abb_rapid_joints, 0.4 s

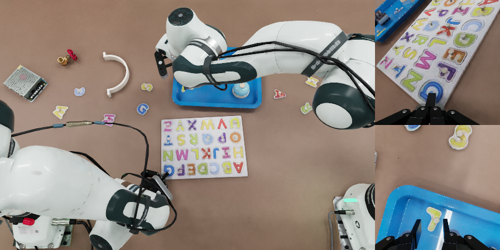R joints 48 50 7 -77 -6 127 -50, 435 65 52, -2 1 -100, 96 28 -1, 36. L joints -105 17 10 -154 107 139 -139, 90 133 22, 62 -36 -70, -74 -57 -36, 0. Camera -110 23 1043, 35 3 -93, 1 -100 -3
T_ROB_R: MoveAbsJ [47.6,49.9,6.8,-77.4,-6.1,126.8,-50.0], vmax, fine, tool0;
T_ROB_R: g_MoveTo 36.0;
T_ROB_L: MoveAbsJ [-105.0,17.5,9.7,-154.1,106.8,138.7,-138.9], vmax, fine, tool0;
T_ROB_L: g_MoveTo 0.4;

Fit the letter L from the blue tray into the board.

T_ROB_R: MoveAbsJ [47.7,51.2,6.6,-76.4,-7.6,126.9,-52.8], vmax, fine, tool0;
T_ROB_R: g_MoveTo 35.7;
T_ROB_L: MoveAbsJ [-104.9,20.0,9.4,-153.2,107.0,139.2,-139.7], vmax, fine, tool0;
T_ROB_L: g_MoveTo 0.2;
